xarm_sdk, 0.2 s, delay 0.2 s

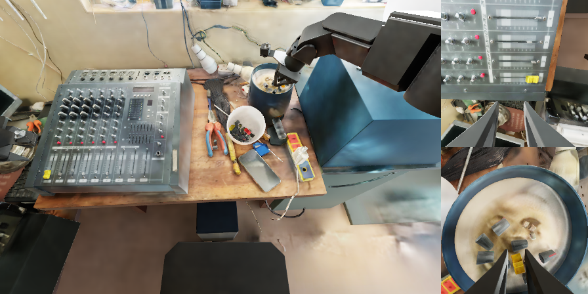R 738 -168 154, 24 21 -95, 92 -35 16, 19. L 447 502 189, 20 -1 -98, -98 -2 -20, 30. Base. Camera 220 24 611, 50 0 -87, 0 -100 0
right.set_servo_cartesian([737.8, -167.7, 154.3, 170.5, -16.4, 72.0])
right.set_gripper_position(165)
left.set_servo_cartesian([447.3, 502.2, 189.4, -168.5, -0.8, -89.1])
left.set_gripper_position(255)
base.move(0.0, 0.0, 0.0)

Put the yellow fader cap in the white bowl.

right.set_servo_cartesian([738.5, -168.1, 152.0, 170.6, -16.3, 71.8])
right.set_gripper_position(159)
left.set_servo_cartesian([447.4, 502.4, 189.4, -168.4, -0.8, -89.1])
left.set_gripper_position(265)
